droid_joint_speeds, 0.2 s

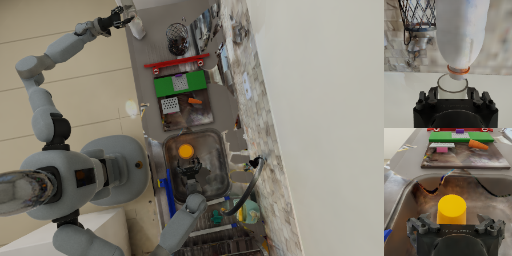R joints 15 53 -79 77 58 -3 -45, 523 -7 -6, 1 77 -64, 100 -1 0, 97. L joints -60 32 109 -68 82 38 -52, 397 736 249, 91 -2 41, 3 100 -1, 57. Camera 537 16 1456, 3 9 -100, 98 -19 1

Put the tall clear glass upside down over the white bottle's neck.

[0.00, 0.00, 0.00, 0.00, 0.00, 0.00, 0.00, 0.04, -0.12, 0.01, 0.04, 0.08, 0.07, 0.05, -0.01, 0.85]
